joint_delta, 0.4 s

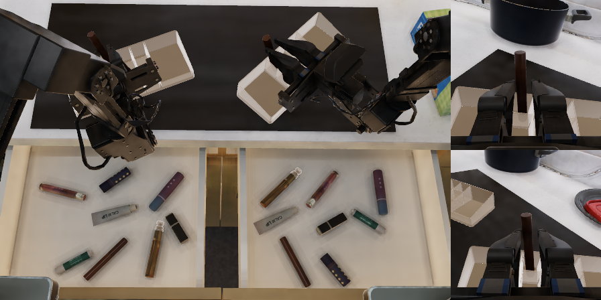R joints 8 57 21 -40 -72 -1, 489 -99 88, 70 70 -15, 72 -68 16, 19. L joints -31 58 21 -54 -77 -1, 481 201 73, 91 38 -15, 40 -90 16, 18. Camera -13 -8 810, 39 -1 -92, 1 -100 2

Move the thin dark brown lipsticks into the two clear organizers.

R485489532488482488499 L481490527484489489499
